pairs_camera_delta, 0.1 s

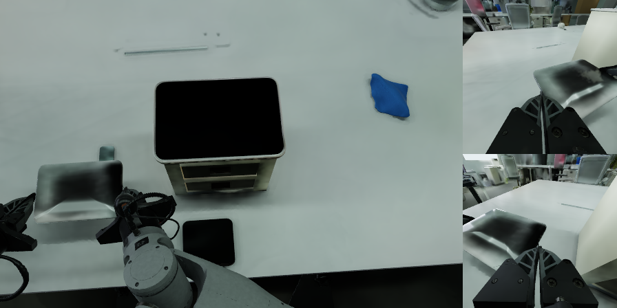R -209 71 812, -40 -47 78, 88 -44 19, 0. L -388 84 799, 26 -53 81, 95 30 -11, 0. Camera 879, 2 -38 -93

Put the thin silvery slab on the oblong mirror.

R: position x=-7 y=-17 z=-63 rotation rx=-0.2 ry=-3.0 rz=-0.9 | L: position x=+30 y=-20 z=-53 rotation rx=+0.2 ry=+2.6 rz=+2.2
